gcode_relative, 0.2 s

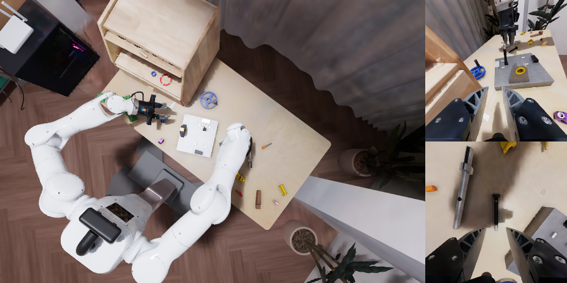R 538 -190 67, -2 -3 -100, -82 58 0, 40. L 461 154 125, 42 -72 -55, -90 -38 -19, 25. Camera 429 -148 1280, 4 3 -100, 58 -81 0

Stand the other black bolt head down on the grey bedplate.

T1 G91 G1 X-1.2 Y0.0 Z-0.2 A0.0 B0.0 C0.0 S40.4
T2 G91 G1 X0.0 Y0.0 Z0.0 A0.0 B0.0 C0.0 S25.9
